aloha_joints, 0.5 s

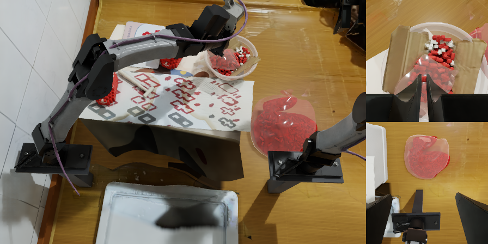R joints -10 86 111 -86 -5 -9, 281 -442 305, 48 -1 -88, 0 -100 1, 87. L joints -58 137 120 -15 -12 -9, 371 -138 123, 62 -59 -52, -68 -73 2, 6. Camera -252 -9 868, 41 1 -91, 3 -100 1
[-1.017, 2.394, 2.098, -0.261, -0.213, -0.161, 0.07, -0.179, 1.498, 1.929, -1.504, -0.081, -0.164, 1.00]

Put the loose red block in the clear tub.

[-1.010, 2.622, 2.394, -0.226, -0.004, -0.009, 0.00, -0.179, 1.498, 1.929, -1.504, -0.081, -0.164, 1.00]
